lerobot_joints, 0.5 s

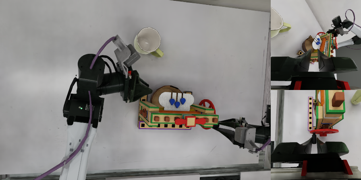R joints -3 96 68 -64 -55 -93, 295 -199 120, 1 82 -57, 100 -1 1, 17. L joints -9 115 82 2 69 -22, 434 84 178, 18 -96 -21, -58 -27 77, 22. Camera 449 208 702, -5 -17 -98, 4 -99 16
{"right_j1.pos": -2.5, "right_j2.pos": 96.0, "right_j3.pos": 68.3, "right_j4.pos": -63.8, "right_j5.pos": -55.3, "right_j6.pos": -93.2, "right_grip.pos": 19, "left_j1.pos": -8.6, "left_j2.pos": 114.7, "left_j3.pos": 81.7, "left_j4.pos": 2.4, "left_j5.pos": 69.2, "left_j6.pos": -22.1, "left_grip.pos": 25}

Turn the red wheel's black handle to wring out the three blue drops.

{"right_j1.pos": -2.9, "right_j2.pos": 97.1, "right_j3.pos": 64.0, "right_j4.pos": -58.9, "right_j5.pos": -55.4, "right_j6.pos": -93.0, "right_grip.pos": 1, "left_j1.pos": -8.6, "left_j2.pos": 114.7, "left_j3.pos": 81.7, "left_j4.pos": 2.4, "left_j5.pos": 69.2, "left_j6.pos": -22.1, "left_grip.pos": 27}
